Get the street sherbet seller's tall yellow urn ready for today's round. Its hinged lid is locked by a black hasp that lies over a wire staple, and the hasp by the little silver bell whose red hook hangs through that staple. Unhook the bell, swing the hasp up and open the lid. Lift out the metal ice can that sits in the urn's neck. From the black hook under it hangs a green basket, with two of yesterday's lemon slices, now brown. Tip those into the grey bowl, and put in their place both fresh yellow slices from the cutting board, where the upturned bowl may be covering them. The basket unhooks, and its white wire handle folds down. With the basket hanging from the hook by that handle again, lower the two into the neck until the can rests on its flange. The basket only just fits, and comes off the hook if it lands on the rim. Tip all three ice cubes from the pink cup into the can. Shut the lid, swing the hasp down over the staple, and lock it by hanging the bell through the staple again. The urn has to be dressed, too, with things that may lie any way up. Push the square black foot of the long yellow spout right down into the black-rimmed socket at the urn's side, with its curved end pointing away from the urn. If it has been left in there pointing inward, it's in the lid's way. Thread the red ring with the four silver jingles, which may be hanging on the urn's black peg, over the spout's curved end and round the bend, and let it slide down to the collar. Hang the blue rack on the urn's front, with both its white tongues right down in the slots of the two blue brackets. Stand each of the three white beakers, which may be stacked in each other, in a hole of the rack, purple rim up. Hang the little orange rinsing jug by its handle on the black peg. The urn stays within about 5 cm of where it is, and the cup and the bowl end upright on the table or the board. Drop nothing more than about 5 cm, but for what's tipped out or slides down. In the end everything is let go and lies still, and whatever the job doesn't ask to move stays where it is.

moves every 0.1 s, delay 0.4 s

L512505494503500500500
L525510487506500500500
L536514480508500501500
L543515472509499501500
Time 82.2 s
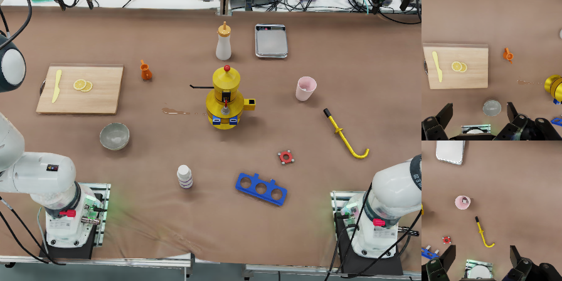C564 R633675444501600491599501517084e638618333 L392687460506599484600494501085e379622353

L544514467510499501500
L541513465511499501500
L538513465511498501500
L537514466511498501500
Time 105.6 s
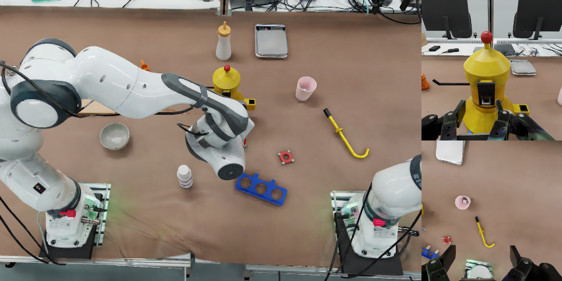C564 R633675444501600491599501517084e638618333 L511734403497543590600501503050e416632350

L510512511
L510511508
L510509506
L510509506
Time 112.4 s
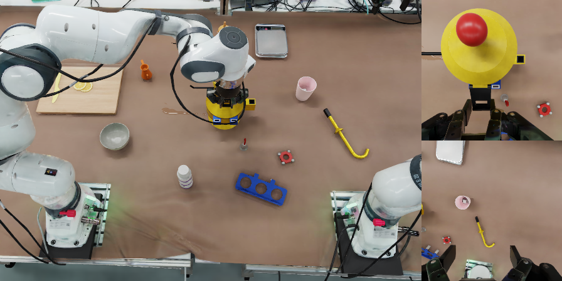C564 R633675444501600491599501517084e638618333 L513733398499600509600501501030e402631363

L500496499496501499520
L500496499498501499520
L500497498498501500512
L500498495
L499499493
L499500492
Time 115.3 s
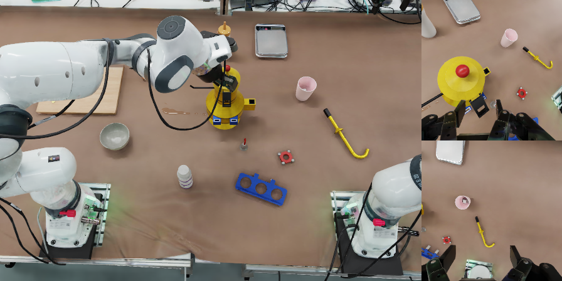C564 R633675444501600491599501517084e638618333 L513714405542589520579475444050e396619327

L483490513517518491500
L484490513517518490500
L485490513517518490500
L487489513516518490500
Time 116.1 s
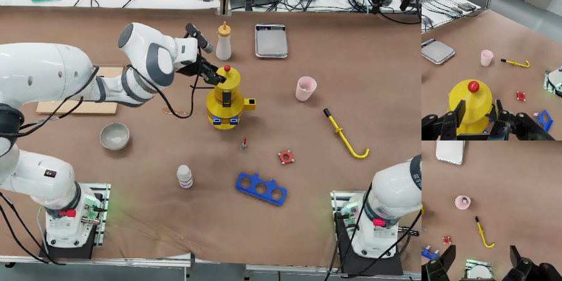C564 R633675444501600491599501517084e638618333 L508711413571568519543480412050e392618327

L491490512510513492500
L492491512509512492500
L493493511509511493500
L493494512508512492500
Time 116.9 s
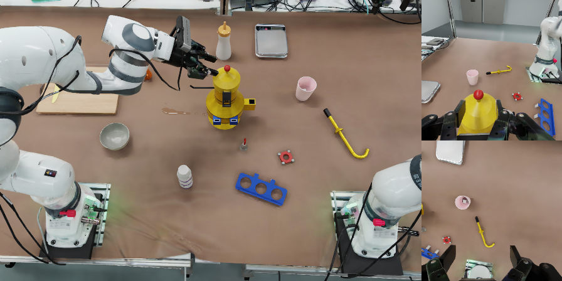C564 R633675444501600491599501517084e638618333 L504705417587550503506496400050e390618331

L497498503
L496498503
L496498503
L496499503
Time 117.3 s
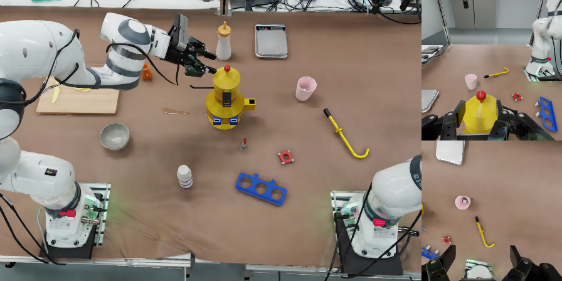C564 R633675444501600491599501517084e638618333 L504705419589546499499500400050e389618334

L496499503
L496499503
L496499503
L496499503
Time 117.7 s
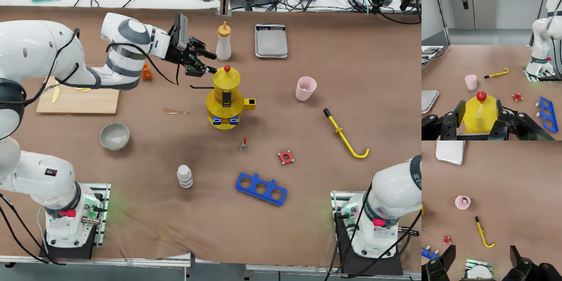C564 R633675444501600491599501517084e638618333 L504705419589546500500500400050e389618334

L496499502
L497499501
hold
L499500498
L499500498
L499500498
L499500498
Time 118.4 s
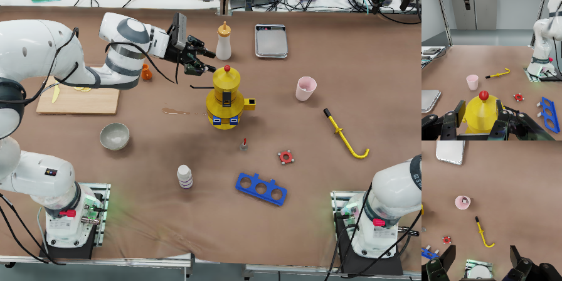C564 R633675444501600491599501517084e638618333 L503705421589546501500500400050e389618334

L499500498
L499500498
L499500498
L499500498
L499500498
L499500498
L499500498
L509505498
L517509498
L522513499
L524516501
L520513505
L519511508
L518508510
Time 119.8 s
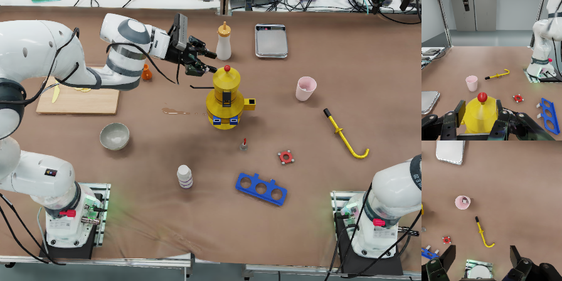C564 R633675444501600491599501517084e638618333 L505705419589545500500501400050e390618334

L518508510
L518508509
L518508508
L517508508
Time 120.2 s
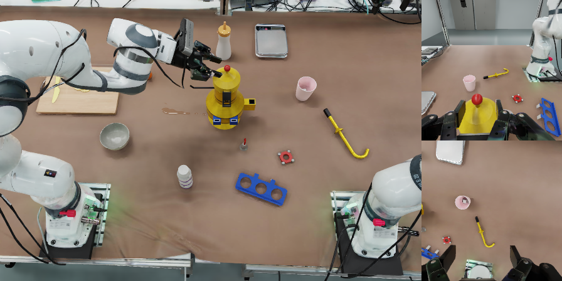C564 R633675444501600491599501517084e638618333 L509708418589546500499500400050e391619337

L517507508
L514506508
L512504508
L509503508
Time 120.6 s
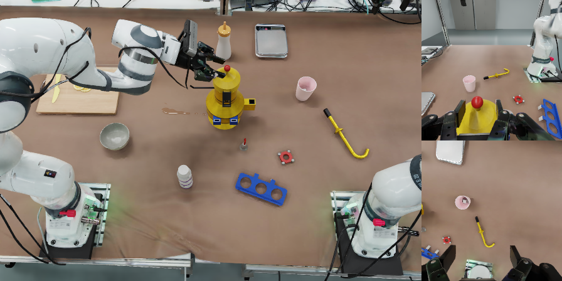C564 R633675444501600491599501517084e638618333 L511709418589546500499500400050e392619339

L508503508
L508503507
L508503507
L508503507
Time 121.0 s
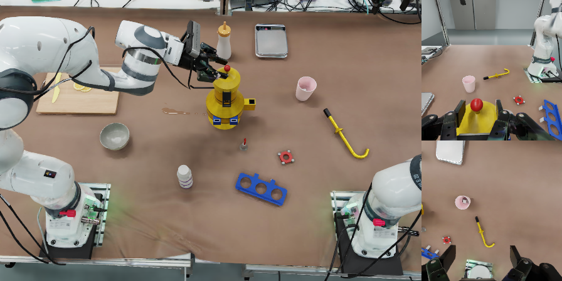C564 R633675444501600491599501517084e638618333 L513710418589546500499500400050e393620341

L508503507
L508503507
L507503506
L505502505
L502501503
L501500502
hold
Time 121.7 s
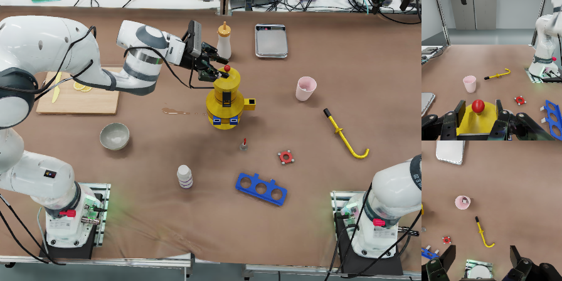C564 R633675444501600491599501517084e638618333 L514711419589546500500501400050e393620342

L499499500500500500460
L499499500500500500460
L499499500500500500460
L499499500500500500469
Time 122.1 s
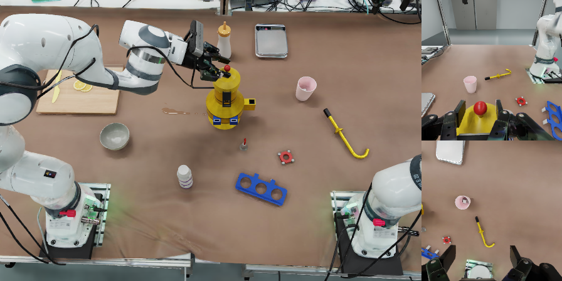C564 R633675444501600491599501517084e638618333 L515711420589546500500500400050e393621344

L499499499500501500478
L499499499500501500478
L499499499500501500478
hold
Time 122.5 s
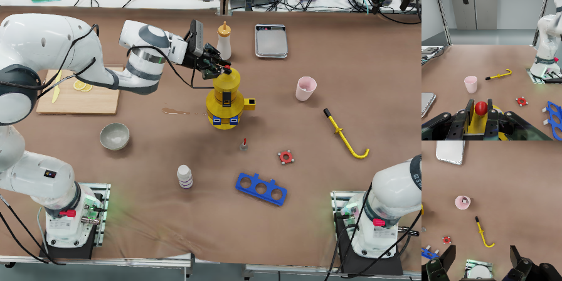C564 R633675444501600491599501517084e638618333 L515711420589546501501500400022e393621344

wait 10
L499496504492500503490
L499493510484500505490
L498491515477500506490
L498490519473499505490
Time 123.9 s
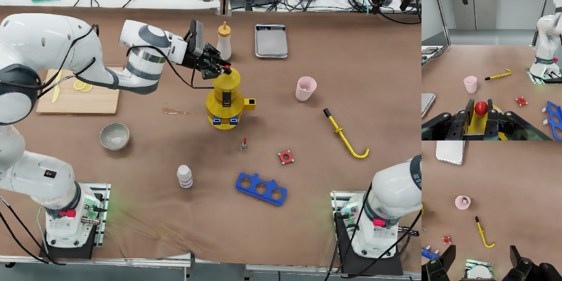C564 R633675444501600491599501517084e638618333 L515711420589545500500500400022e393621345

L498491521471499505490
L498492523470499504490
L498494524470499504490
L498495524470499503490
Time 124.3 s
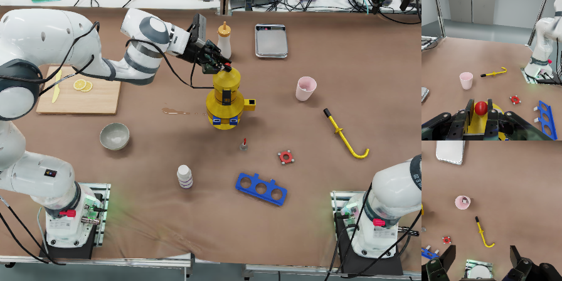C564 R633675444501600491599501517084e638618333 L515710422586550492498487401022e393622348

L498497525470499502490
L498498525470499502490
L498500526469499501490
L499502526469499500490
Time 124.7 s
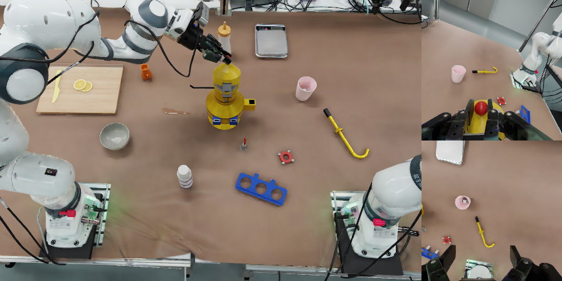C564 R633675444501600491599501517084e638618333 L515708428583550477498461408022e393626358

L499504525469498499490
L499506525470498499490
L500508524470497499490
L500509523470497499490
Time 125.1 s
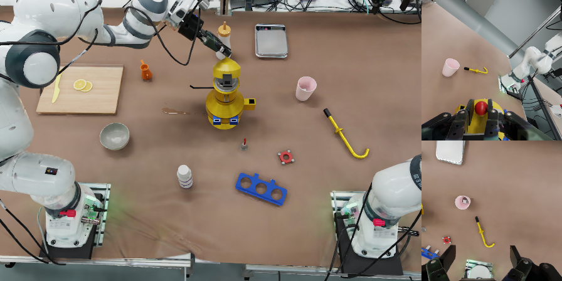C564 R633675444501600491599501517084e638618333 L515707434582543463499436423022e394633370

L500511523470496498490
L501513522470495498490
L502515521470493497490e503534524
L503516520470492497490e502531521
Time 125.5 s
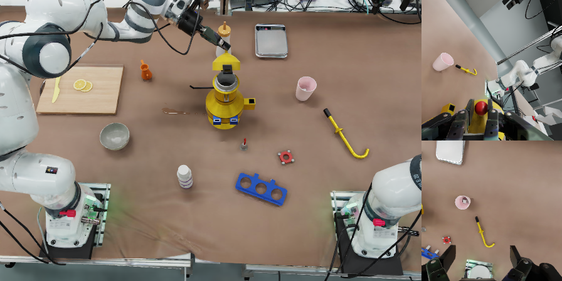C564 R633675444501600491599501517084e638618333 L515708440584530454499417444022e394643382

L504518519470490498490
L504519517471490498490
L504520516471489499490
L505521515471488500490
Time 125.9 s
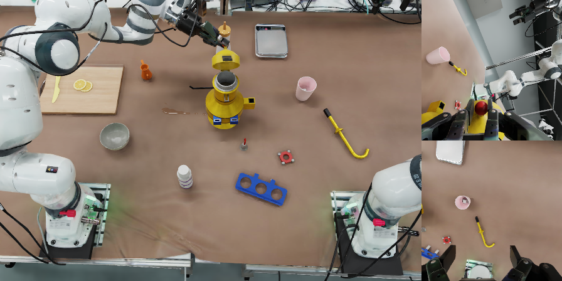C564 R633675444501600491599501517084e638618333 L514711446586516451500405469022e393653390

L505522513471487501490
L505523512471486502490
L505518508479488502490
L505518506480488504490
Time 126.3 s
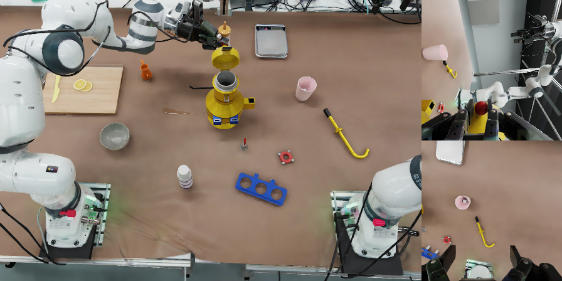C564 R633675444501600491599501517084e638618333 L514715451590501456499400495022e392659394

L505517505482488504490
L505518505481488505490
L505515503486490505490
L505514503486491505490
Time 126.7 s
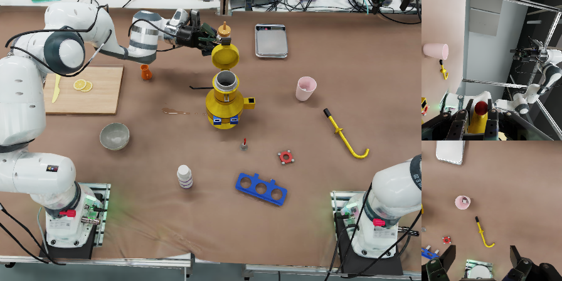C564 R633675444501600491599501517084e638618333 L514719454593492465499402518022e391662396

L505514502486490506490
L505515502485489506490
L505515502485489507490
L505512501488491506490
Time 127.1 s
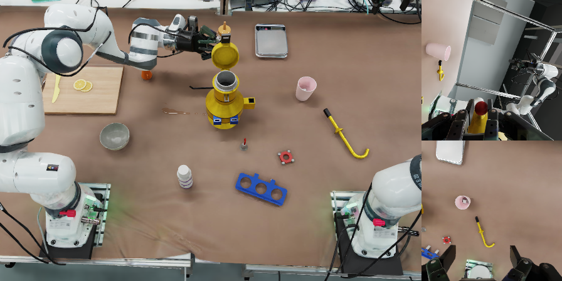C564 R633675444501600491599501517084e638618333 L514722455596489473498405531022e390662396

L505510500492493506490
L505508500494495506490
L505507500495495505490
L505507499495496505490
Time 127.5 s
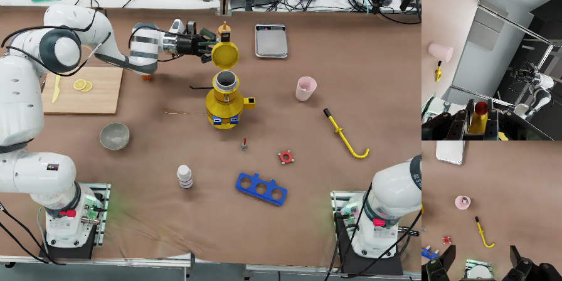C564 R633675444501600491599501517084e638618333 L514725456597488480498409542022e389661396

L505507499496496505490
L505506499496496505490
L505506499496496505490
L505506499496496505490
L505506499496496505490
L505506499496496505490
L505506499496496505490
L505505499498497504490
L504504498499499503490
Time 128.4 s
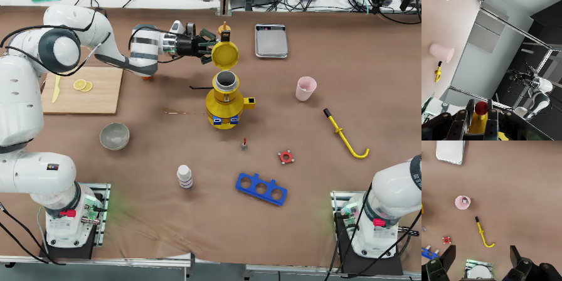C564 R633675444501600491599501517084e638618333 L514725456598488481498410544022e389661395

L503503498
L503503498
L503503498
L503503498
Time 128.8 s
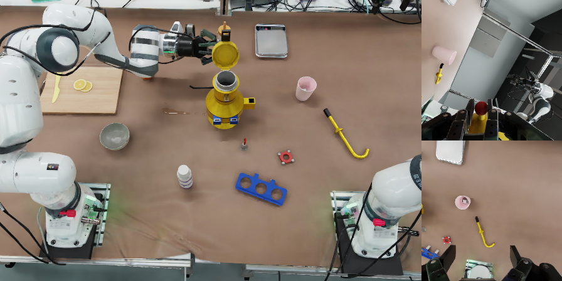C564 R633675444501600491599501517084e638618333 L515726456598491485499411546022e389659394

R486504497500496500500 L503503498500500501530
R472509493501493500500 L503503498500500500530
R459513490501489501500 L503502498500500500530
R465513491501490501500 L502501498500500500520
R465514488501490501500 L500499500500500499507
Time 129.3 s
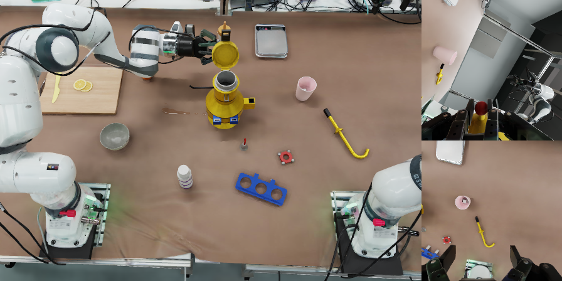C564 R633675444501600491598501517084e638618333 L515726456599492485500412547022e389659394

R465514486501489501500 L498499501
R461515484502488502500 L497499502
R469512485502490502500 L497499502
R467512484502490502500 L497499502
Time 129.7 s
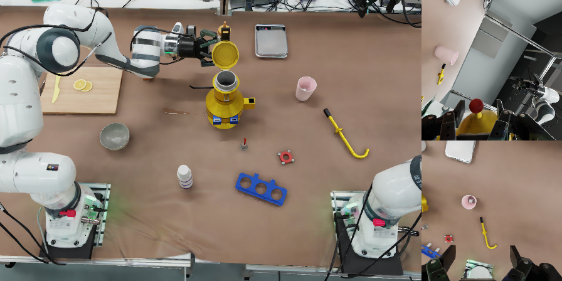C564 R623678443502600490597501525084e637618333 L516727455599493485501412547052e390659394

R466512483502489502500 L497499502
R460514483502487502500 L497499502
R468512485502490502500 L497499502
R467512484501490502500 L485500503
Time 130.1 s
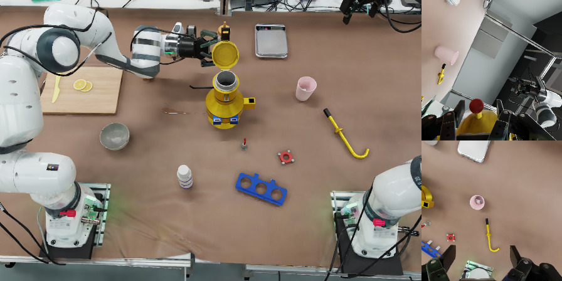C564 R612682442503600491594501534084e635618332 L516727455599493485501412547052e390659394

R466513484501489503500 L472500504
R461514484501488503500 L461500504
R469512486501490503500 L465499501
R467512486501490502500 L471486496499505500500
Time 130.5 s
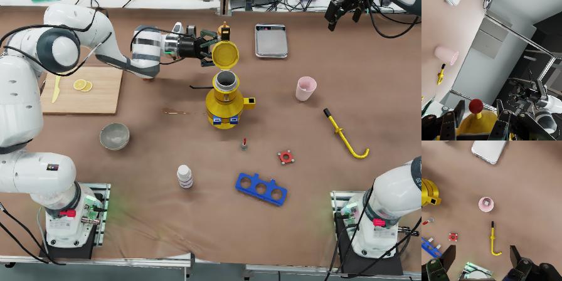C564 R601685439503600492590500544084e634618331 L516727456599493485501412547052e389659394

R464513486501489503500 L478473492498509500500
R459515486501487503500 L482462490497513501500
R467514489501490502500 L486469491498511501500
R466515489500490502500 L489466493498511501500
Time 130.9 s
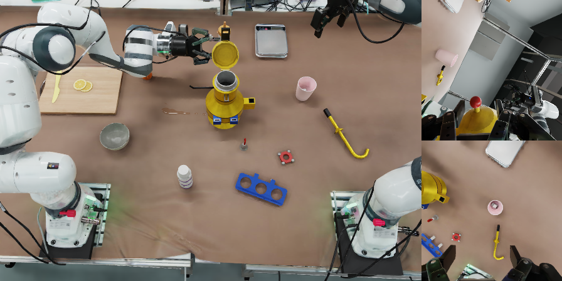C564 R591688437503600493585501552084e633618331 L507727459599491488498412548052e386658394

R464516491500489502500 L491464493497512501500
R458518491500488502500 L492459494496514501500
R465516493500490502500 L492467496497512501500
R463517492500490502500 L492466497497512501500
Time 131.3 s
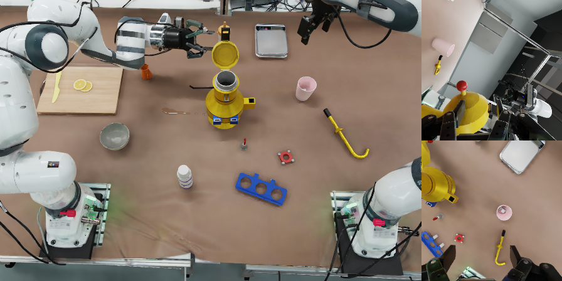C564 R580691433503600495579500561084e631618331 L503717458597489480501414551052e384654392

R462517493500489502500 L491465497496512501500
R458517492500488502500 L490460496496514501500
R465514493500490502500 L491468497497511501500
R463514494500489501500 L491467498497512501500
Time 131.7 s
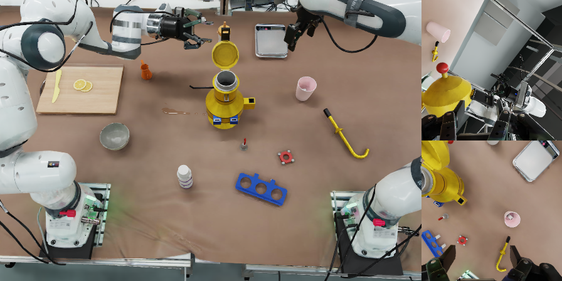C564 R569694431503600496573500568084e629618332 L501705457595488471506417555052e383651391

R461514495500489501500 L491465497497512501500
R456515495500487501500 L491460497496514501500
R464512497500490501500 L492469498497511501500
R463513498501489501500 L493468499497511501500
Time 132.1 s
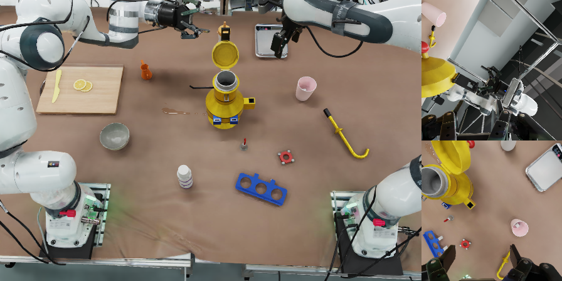C564 R559699428502600497566501575084e627619334 L499693456592486463511420558052e383651390

R462513499501489501500 L492467499497512500500
R457514498502487500500 L491462499496514500500
R465512499501489500500 L493472501497512500500
R462513499501489500500 L495487503499508500500
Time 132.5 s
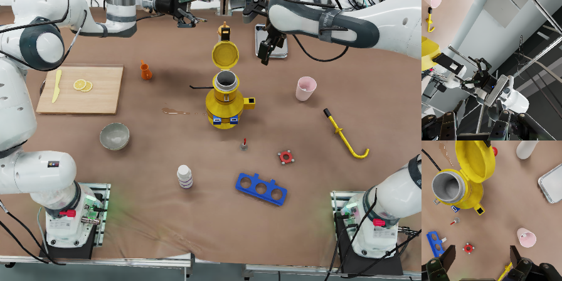C564 R548702425501600497558502581084e623620336 L498681456588484455517423561052e383651390

R461513499502488500500 L497501504500505500500
R458514499502488500500 L498509504500504500500
R464512500502489499500 L499510503500504500500
R467511501502490499500 L499509503501503500500
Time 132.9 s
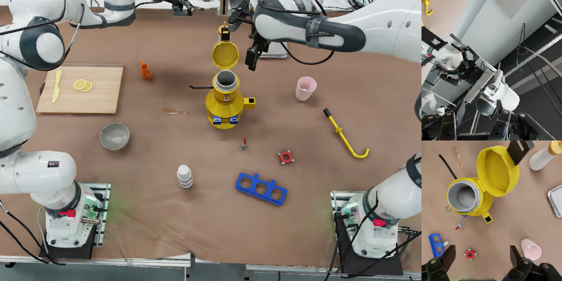C564 R537706422500600497550502587084e620622340 L496668454583481447523425562052e383651390

R472510503502491500500 L499508503501503500500
R474509503501492500500 L499507503501503500500
R478508503501493500500 L499507503501503500500
R480506503501494500500 L499507503501503500500
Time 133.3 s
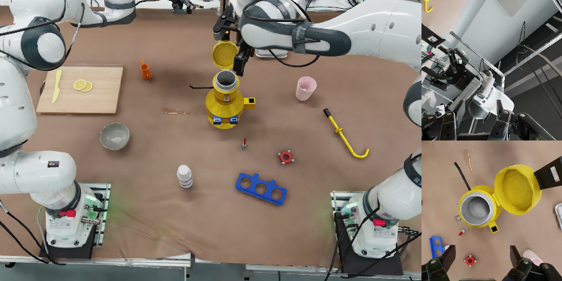C564 R526709420500600498541501591084e615624343 L495667455582481446523426563052e383652391

R483505503502494500500 L499507503501503501500
R485505503502495500500 L499507503501503501500
R486505503502495500500 L499506503
R487505503501495499500 L499505503
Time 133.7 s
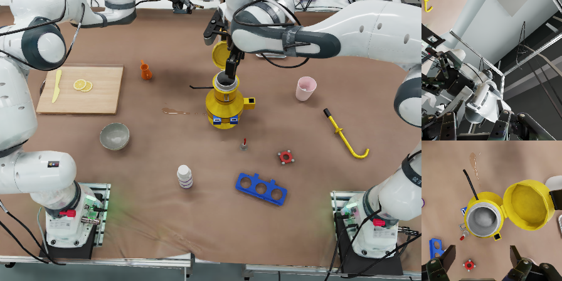C564 R520711420500600498536502593084e612626346 L495667455582480446523426563052e384652391

R487505504501495499500 L499504502
R489504504501496499500 L499503502
R492504504501497499500 L499503502
R495503504 L498503502
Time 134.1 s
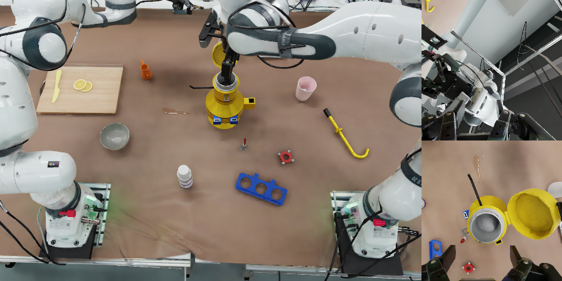C564 R516712419499600499532501595084e610627347 L495668455582481446524426563052e384653392

R497502504 L498503502
R497501504 L498503502
R497501504 L499503502
R497502503 L499504502
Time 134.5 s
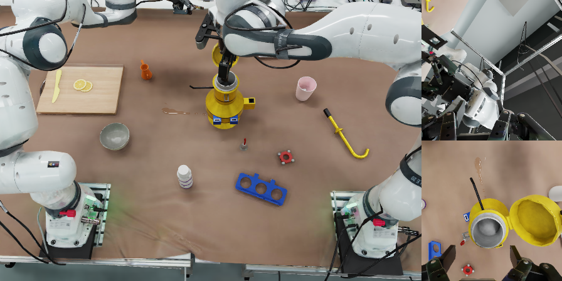C564 R514713419499600499531501595084e609628348 L496669455582481446524426563052e384653392

R498502502 L499503502
R499502501 L499503502
R499501501 L499502501
R499501501 L499502501
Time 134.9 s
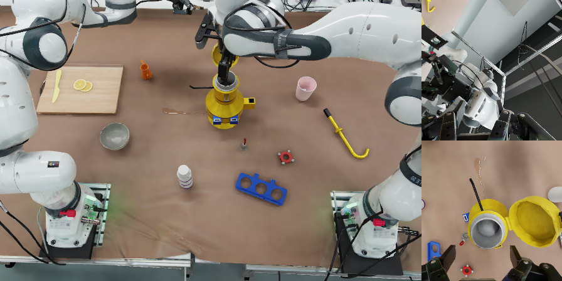C564 R514713420499600500530500595084e609629348 L495669455582481445525426562052e384653392

R499501501
R499501501 L500502501
R499501501 L500502501
R499501501
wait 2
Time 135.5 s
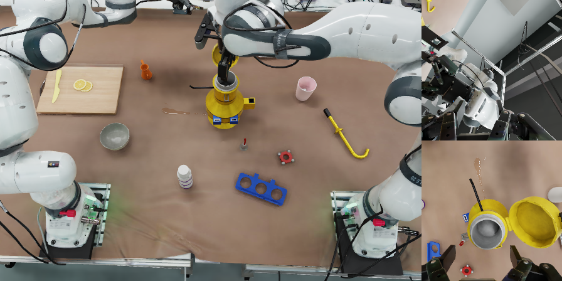C564 R513713420500600500530500595084e608629348 L495669455581481445525426562052e384654392

hold
hold
hold
hold
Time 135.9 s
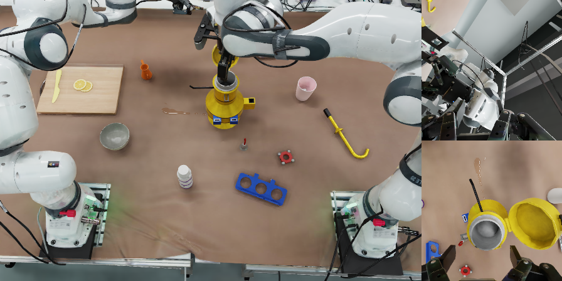C564 R513713420500600500529500596084e608629349 L495669455581482445525426562052e384655393

hold
hold
hold
R499512502
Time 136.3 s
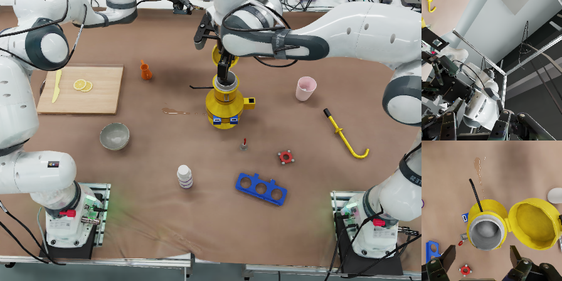C564 R513713420500600500529500596084e608629349 L495669455581482444525425562052e384655393

R497522503
R496529504
R495531504
R497528503
R499523501
R500517500
R501513500
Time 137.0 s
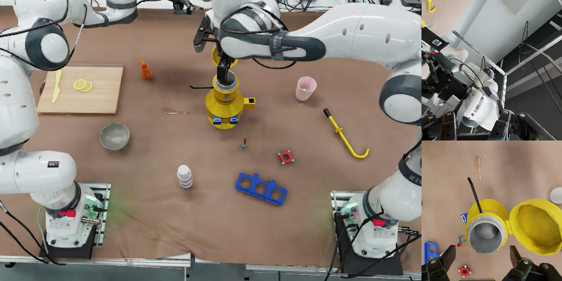C564 R513718421501600499528500596084e607630350 L495669455581481444525425562052e384655393

R502512500
R502510500
R502511500
R502512500
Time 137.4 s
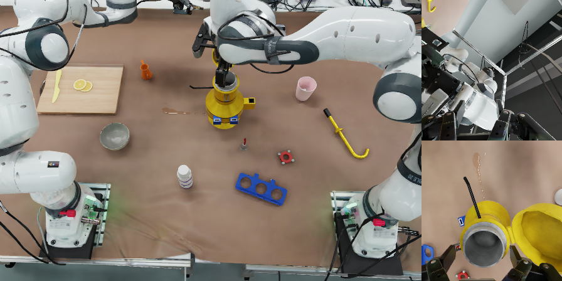C564 R512724421501600498528501596084e605632353 L495669455581481444525425562052e384655393

R502511501
R502509501
R502506501
R502504501
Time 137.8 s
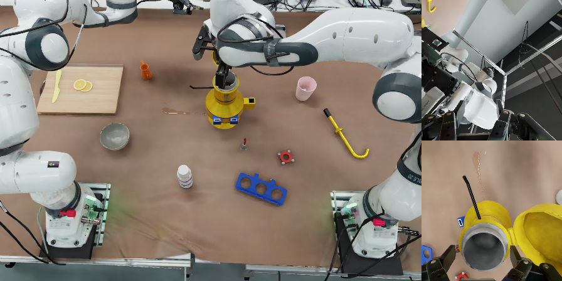C564 R512726421501600499528501596084e605632353 L495669455581481444525425562052e384655393

R502504501
R503503501
R504501500
R503499500
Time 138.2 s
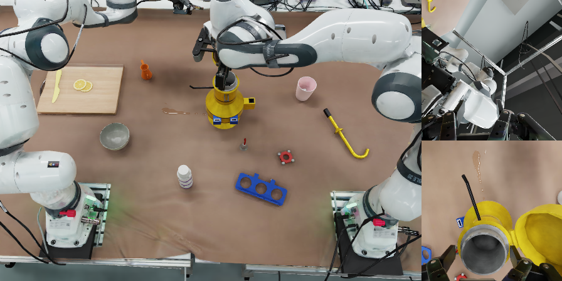C564 R512728421501600499527501596084e605633353 L495669455581481444525425562052e384655393

R503499500
R503499500
R503499500
R503499500
